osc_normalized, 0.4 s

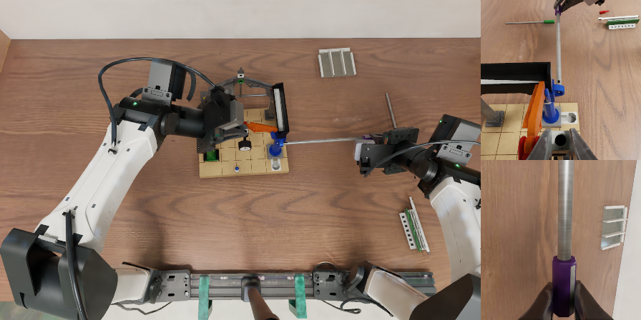R 342 -302 141, 67 24 -71, 72 5 69, 13. L 322 26 230, 7 -86 -50, -100 -7 -2, 12. Camera 62 32 784, 33 -1 -94, 0 -100 0

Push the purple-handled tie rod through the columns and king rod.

[-0.021, 0.091, -0.001, 0.004, -0.019, -0.011, 1.00, 0.000, 0.000, 0.000, 0.000, 0.000, 0.000, 1.00]
